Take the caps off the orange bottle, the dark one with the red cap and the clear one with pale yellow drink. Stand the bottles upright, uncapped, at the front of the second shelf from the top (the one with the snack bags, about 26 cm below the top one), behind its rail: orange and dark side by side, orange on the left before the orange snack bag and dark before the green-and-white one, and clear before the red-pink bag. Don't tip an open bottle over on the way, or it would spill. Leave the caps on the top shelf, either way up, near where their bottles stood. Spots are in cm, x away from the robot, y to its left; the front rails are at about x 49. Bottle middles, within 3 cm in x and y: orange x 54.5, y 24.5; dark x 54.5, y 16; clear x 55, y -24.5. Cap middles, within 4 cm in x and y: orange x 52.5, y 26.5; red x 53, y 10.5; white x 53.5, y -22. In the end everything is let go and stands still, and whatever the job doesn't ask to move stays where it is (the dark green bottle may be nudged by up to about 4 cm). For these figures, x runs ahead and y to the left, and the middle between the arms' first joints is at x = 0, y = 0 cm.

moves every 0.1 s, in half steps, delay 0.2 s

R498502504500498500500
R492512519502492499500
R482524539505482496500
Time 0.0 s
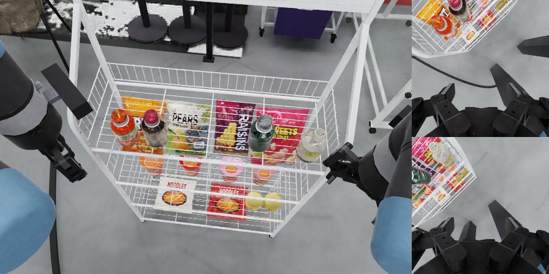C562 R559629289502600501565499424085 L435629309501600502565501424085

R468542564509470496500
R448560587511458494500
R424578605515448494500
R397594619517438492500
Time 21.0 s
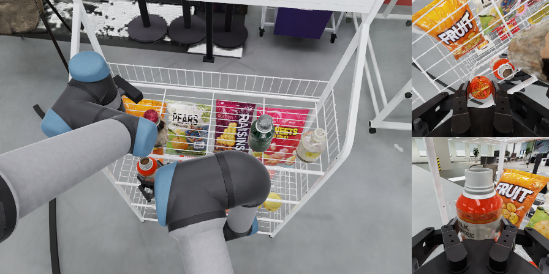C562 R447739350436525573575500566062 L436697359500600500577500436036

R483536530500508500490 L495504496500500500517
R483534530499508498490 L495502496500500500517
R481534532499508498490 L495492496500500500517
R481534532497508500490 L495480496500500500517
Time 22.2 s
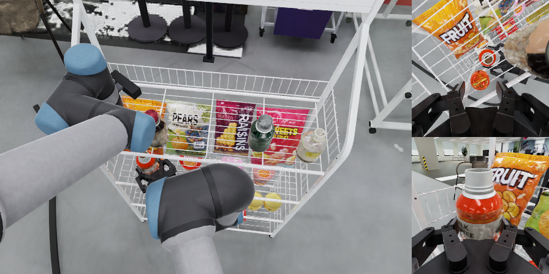C562 R443752361444525579581500558062 L436690359500600499575500434053

R496520501 L506444501502542499500
R496512498 L510446500502544499500
R496508498 L511446502501546502500
R496504498 L513446500501544502500
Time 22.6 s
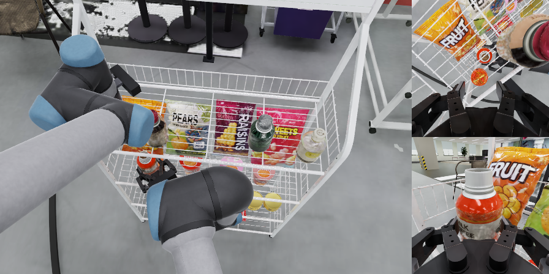C562 R443755362444525579581500558062 L437685359500600499564499424053

R496502498498498501518 L516448501501544502500
R496502498498498501518 L518448501502544499500
R498502497498498501518 L520450500502544499500
R498502497500500500518 L521450501502546499500
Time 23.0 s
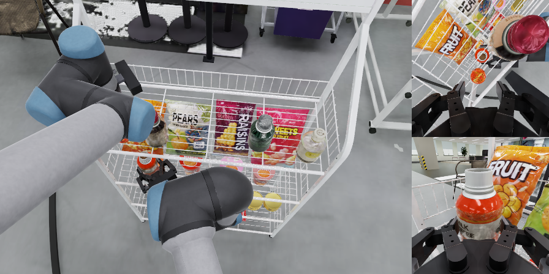C562 R443755362444525579581500558062 L439679359500600499549499413053

R504494492500500500518 L523450500502546499533
R509486486500500500505 L523450500502546499533
R511478479 L523450500502544499533
R516470475 L524450499502544499533
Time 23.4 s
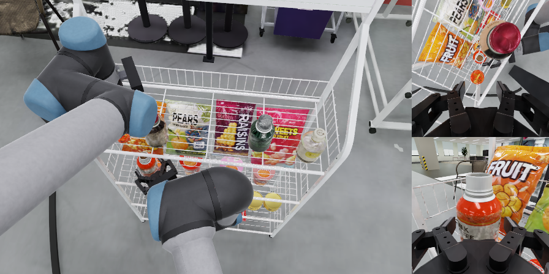C562 R443755361443525578581500559080 L441674359500600499532499405053

R518464474 L524450499502544499525
R519462473 L524450499503544500510
R519460473 L524450499503546500500
R519460473 L524450499503546500500
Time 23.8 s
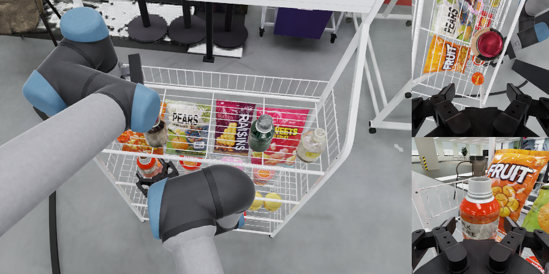C562 R445752358443525578581500559080 L444669359500600499515499401085

R519460473 L523450500502546499500
R521460474 L523452500502544499500
R516468481 L517462500502534499500
R510476487 L512472499502524499500
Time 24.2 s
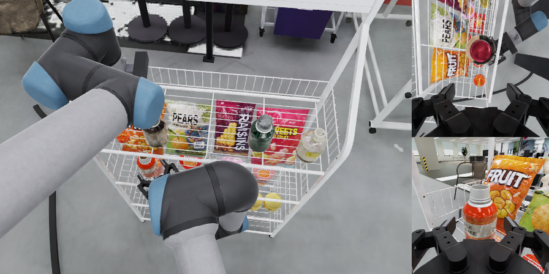C562 R447748355443525578581500559080 L447664359500600499496499400085

R507484492 L507480500502514499500
R502490496 L503486500502508499500
R500494500 L500490500
L500492500
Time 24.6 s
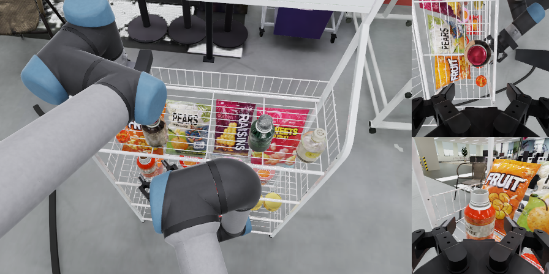C562 R449746353443525578581500559080 L449661359500600499487499401085

L500492500
L500492500
L498492501
L498492501
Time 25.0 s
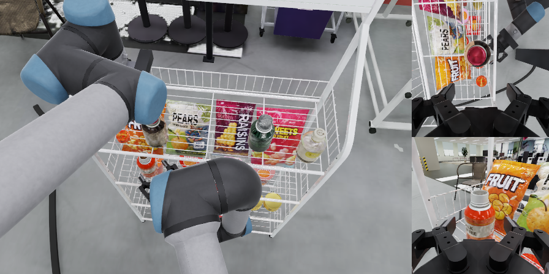C562 R449745353443525578581500559080 L449661359500600499486499401085

L498494501
L498494501
L499494498
L499494498
L499494498
L497494500
R506492491 L510500500
R511484484 L520508500
R517476480 L530514500
R522470476 L537520499
R525466473 L539524498
R525466473 L542528499
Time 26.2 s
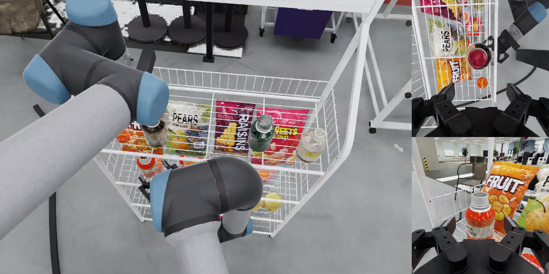C562 R450743352443525578581500559080 L452661359501600500486500401085

R525466471500498500500 L542528499
R524466472 L542530499
R522470476500498500505 L534528499
R520474480500498500505 L529526498
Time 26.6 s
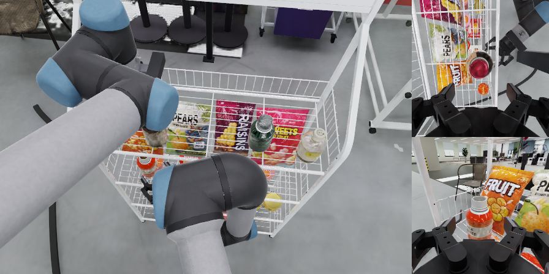C562 R452739348443525578581500559080 L457664359501600500486500401085

R521474479500498500505 L524532499
R523472477500500500505 L522536499
R525470476 L516540498
R525468473499500498500 L510540497
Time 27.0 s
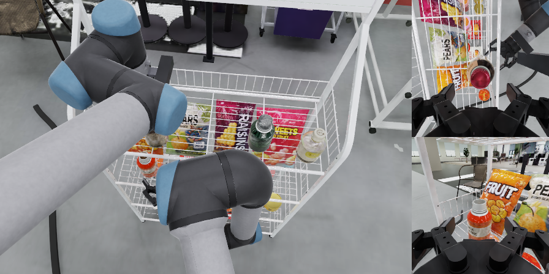C562 R455736346442525577580500560085 L460666359501600500486500401085

R527466472 L506532498498500501460
R527466472 L502524499498500501460
R527466472500498500500 L500516497498500501460
R528466474 L499510498
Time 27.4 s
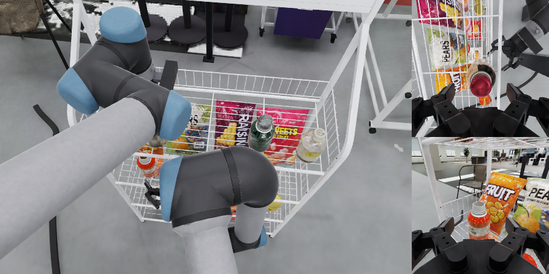C562 R457732343442526577580500560085 L462670359501600500486500401085

R528466474 L499508498500498503460
R528466474 L499506498501498502460
R527466472 L499506498501498502460
R525468473500498500500 L499506498500500500460
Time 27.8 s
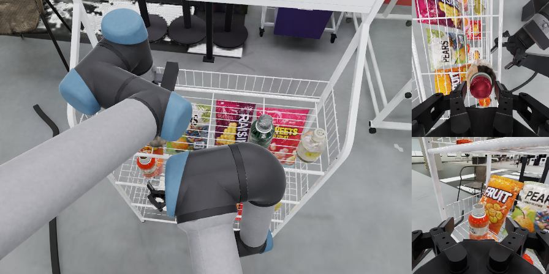C562 R461728340441525577580500561085 L462671359500600500486500401045

R521474479 L497504500500500500460
R518476481 L496502498498500501466
R517478482 L496498498498500501466
R517478482 L496496498498500501466
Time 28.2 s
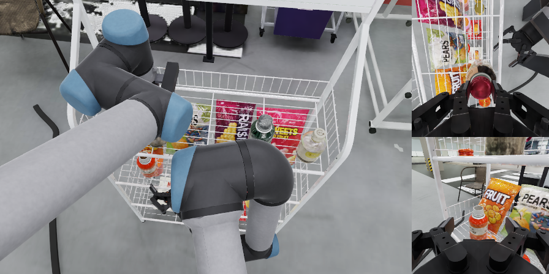C562 R463724337441525577579500561085 L462671359500600500486500401035

R515482486 L497494500
R515478484 L497484500
R517474482 L498474501
R519470478498498501500 L498464501
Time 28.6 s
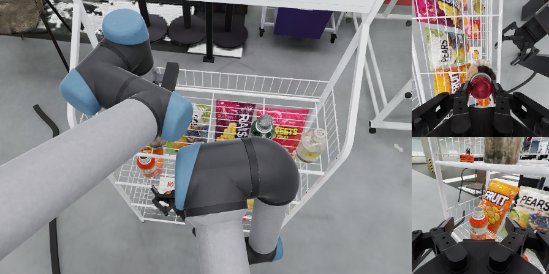C562 R465722335441525576579500561085 L462671358500600499486499401035

R520466477 L498456501
R522464476 L498452501
R518472481 L500460503
R512480486 L500470503
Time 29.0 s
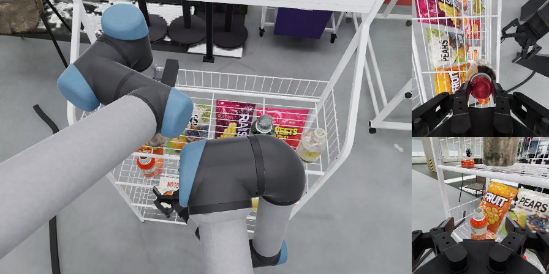C562 R467718333440525576578500562085 L462667358500600499486499401035

R508490491 L500480503
R505494494 L500488503
R503498498 L498490501
L498494501
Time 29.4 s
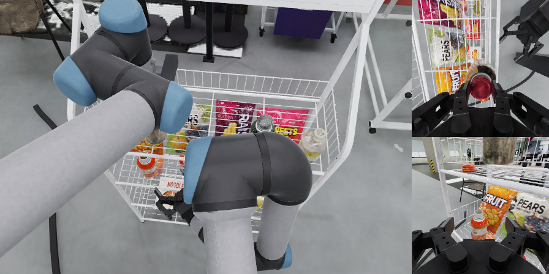C562 R468716332440525576578501562085 L462664358500600499486499401035

L498494501
L498496501
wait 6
R504490495 L500500490
R507480490 L500500477
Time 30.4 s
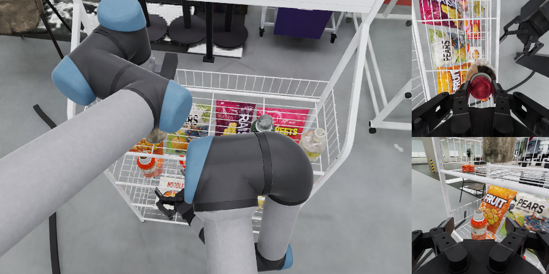C562 R468716331440526576578501562085 L462663358500600500486500401035

R509470486500498500500 L500502467
R510462483502496499500 L501502459
R511458482 L502504453
R511456482502494499500 L503504450
R510454483500494500500 L504504449
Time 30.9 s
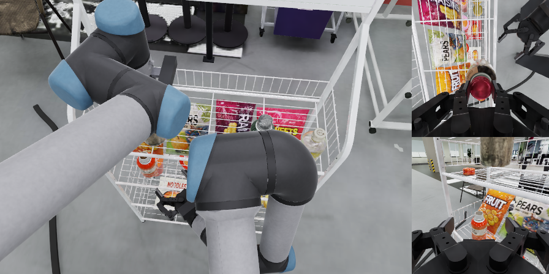C562 R470712330439525575578500563085 L462663355500600500486500401035

R505454484500494500500 L503504448
R504452485500494500500 L503504448
R502452486500494500500 L503504448
R502452486501494502500 L501506449
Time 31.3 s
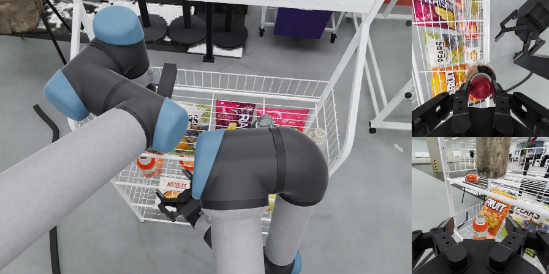C562 R471707328437525574576500565085 L462663349500600500486500401035

R500454487501492502500 L504506449
R500454487501492502500 L504506449
R499452488500492500500 L504506449
R499452488500494500500 L504506449
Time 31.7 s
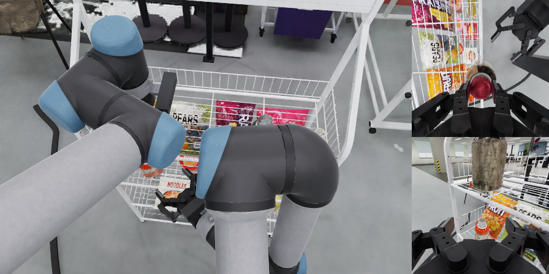C562 R471701326435525572574500567085 L462663344500600500486500401035

R499452488500494500500 L504508449
R499452488 L506510448
R499452488500494500500 L507512450
R499452488500494500500 L510514450
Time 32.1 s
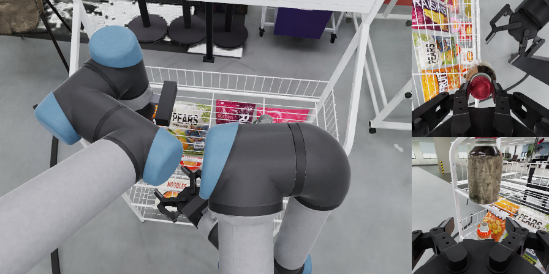C562 R471695325433525570573500569085 L463663338500600500486500401035

R500454490500494500500 L511514452
R500456490500494500500 L515514454
R500458490500494500500 L518514454
R500470493 L525514456
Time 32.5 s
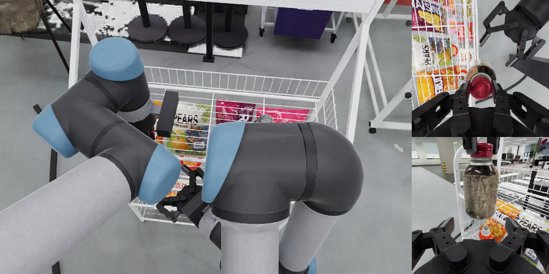C562 R471689323432524569571500570085 L464664332500600500486500401035

R499480496 L529512458
R499490498 L530512460
R499496498 L529510463
L529510465
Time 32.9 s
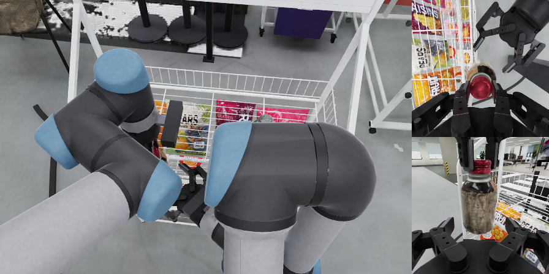C562 R471686322431524568570500572085 L467665328500600500486500401035

L527510469
L525510471
L520510477
L516508481
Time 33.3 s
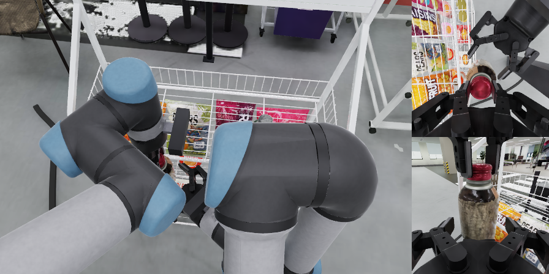C562 R471685322430524568570500572085 L470665324500600500486500401035

L512506483
L509506486
L509506486
L509506488
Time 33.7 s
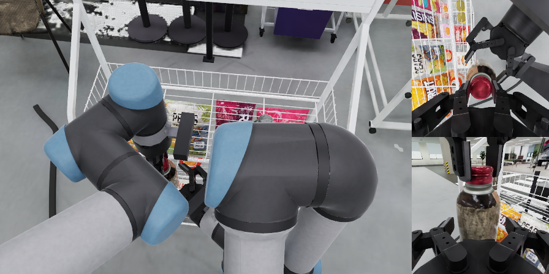C562 R471686322430524568570500572085 L472666322500600500486500401035

L509506488
R500498500500500500460 L507506490
R500498500501500502460 L504506492
R500498500500500500460 L502504493
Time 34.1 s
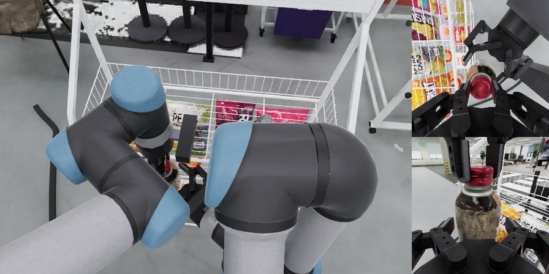C562 R471686322430524567570500572085 L473666321500600500486500401035

L501504494
R500500500500500500460 L501504494500454500490
R501500502500500500460 L501506494500408500490
R501500502500500500460 L501506494498364501490
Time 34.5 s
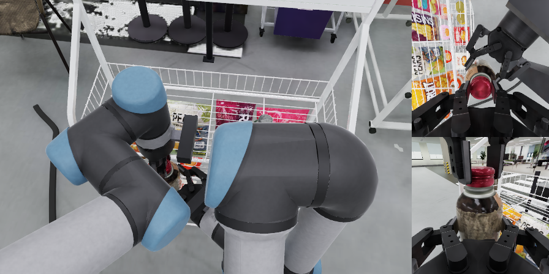C562 R470685322430524567569500572065 L473666321500600500487500401035

R501500502500500500460 L501506494498336501490
L501506494497322500490
L501506494497314500490
R502504503 L501506494497308500490
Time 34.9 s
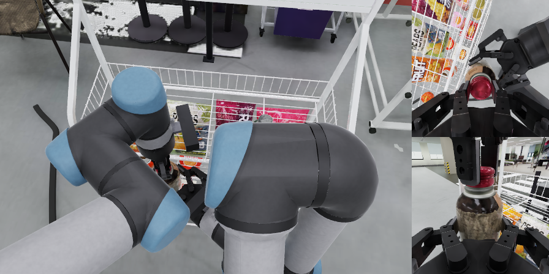C562 R470685322430524567569500572065 L473666321500600501541501409035

R502508503 L501506494497302500490
R502510503 L501506494497296500490
R502512503 L501506494497290500490
R502514503 L501506494497284500490
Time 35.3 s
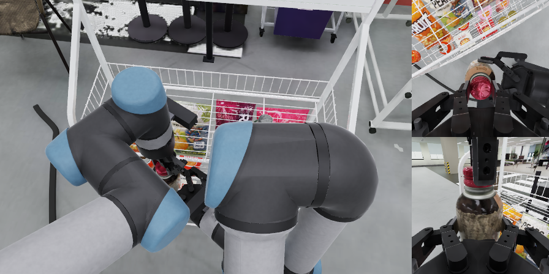C562 R470686322430524567569500572065 L473666321500600501590500457035

R502514503 L501506494497284500490
R502512503 L501506494497320500490
R502510503 L501506494497360500490
R501510502 L501506494497400500490
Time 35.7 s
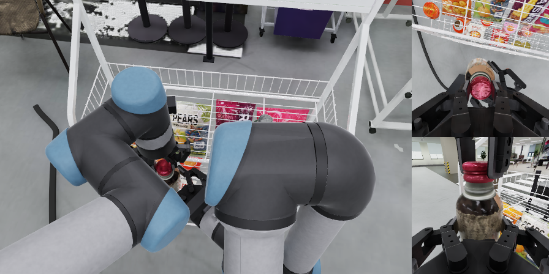C562 R470687322430524567569500572065 L473666321500600501597500526035

R501510502 L501506494498438501490
R501510502 L501506494498466501490
R500510500 L501506494498484501490
R500510500 L501506494498492501490
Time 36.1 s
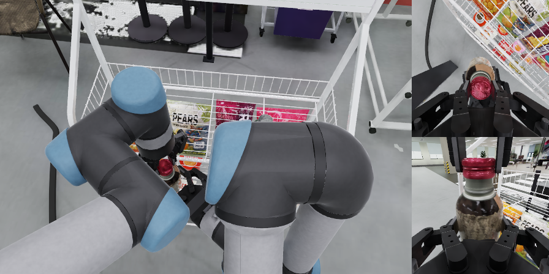C562 R471688322430524567569500572065 L473666321500600501579500562035

R500510500 L501506494
R500510500 L501506494
R500510500 L501506494
R500510500 L501506494
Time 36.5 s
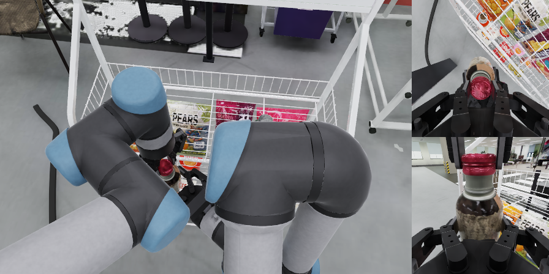C562 R471689322430524567569500572065 L473666321500600501577500564035

R500510500 L501506494
R501510502 L499506496
R501508502 L500504497
R501506502 L499504498
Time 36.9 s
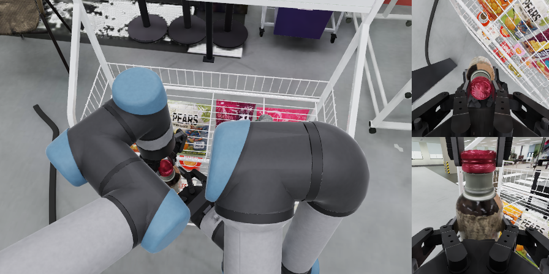C562 R471690322430524567569500572065 L473666321500600501576500564035

R501504502
hold
hold
hold
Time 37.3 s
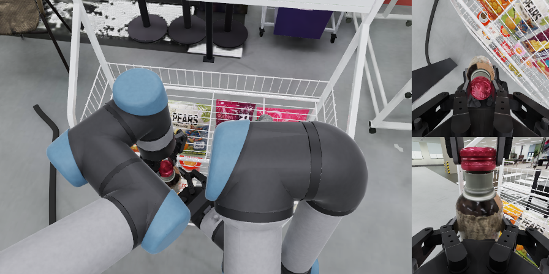C562 R470690322430524567569500572065 L473666320500600500576500564035

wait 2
R501512504
R500522507
R503534510 L504508509500504500490
R501540512500498500490 L507514520500508500490
R502544513 L511518527500510500490
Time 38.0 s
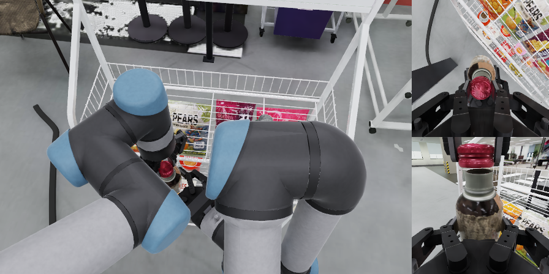C562 R471692323430524567569500572065 L473667320499600500577500564035

R502546513500496500490 L514520535502512499490
R502548513 L516522538502512499490
R502548513500496500490 L519522541502512499490
R502548513 L520522543502512499490
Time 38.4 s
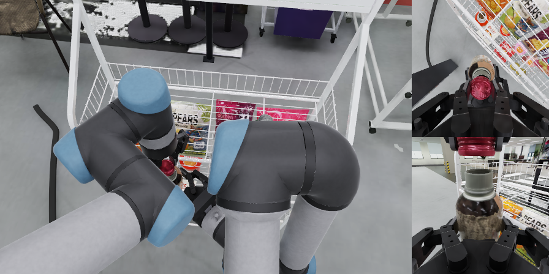C562 R471697325430524567569500573065 L474669323499600500579501561035

R502546513499496498490 L520522543502512499490
R502546513 L517524542502516499490
R502546513497496500490 L514524542502520499490
R502548513 L513524543502522499490
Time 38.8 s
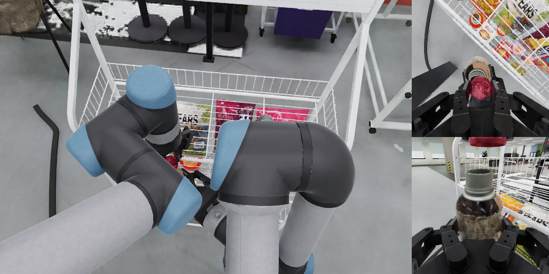C562 R472703326429524566568500573065 L476673328499600500582501557035

R502548513498496501490 L511524544502524499490
R502548513 L511524544502524499490
R502548513500496500490 L510524543502526499490
R502548513 L508524544502528499490
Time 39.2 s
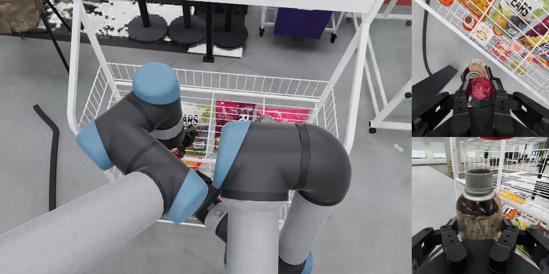C562 R472709328428525565567500574065 L477676332499600500587501549035

R502548513499496498490 L505526544502530499490
R502548513 L505526544502532499490
R502548513499496498490 L503526543502534499490
R502548513 L503526543502534499490
